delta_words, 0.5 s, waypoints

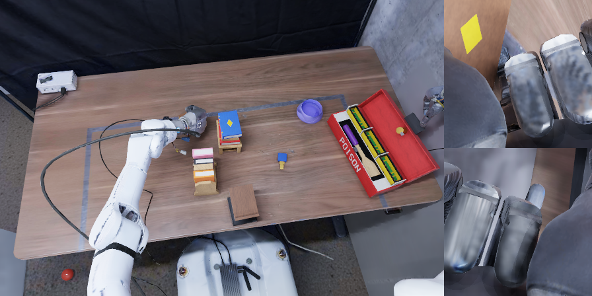R 684 860 526, 22 93 -30, -54 -15 -83, 47, tips -57 -137 240, -53 -194 241, -25 -147 137, -3 -149 134, 15 -155 126. L -128 1013 611, -36 57 74, 90 0 43, 62, tips -79 131 229, -82 209 228, -35 153 129, -16 156 127, 5 164 120. Camera 1038, 0 90 44, 100 0 0

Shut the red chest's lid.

R left 10 down 27 near 1 tipnear 5 ccw 1 tipleft 9 open 3m500500500 L right 1 up 20 near 1 ccw 1 close 43i500500500
